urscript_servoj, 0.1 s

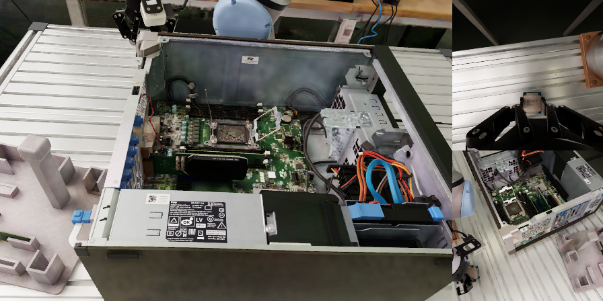R joints -12 -117 155 -128 -90 -94, 86 -239 37, 0 1 -100, 13 99 1, 44. Camera 810 -105 492, -67 7 -73, 2 100 8
servoj([-0.2025, -2.0364, 2.7033, -2.2355, -1.5739, -1.6325])
rq_move(126)

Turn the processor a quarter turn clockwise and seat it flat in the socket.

servoj([-0.1953, -2.0890, 2.6692, -2.1475, -1.5737, -1.5791])
rq_move(245)
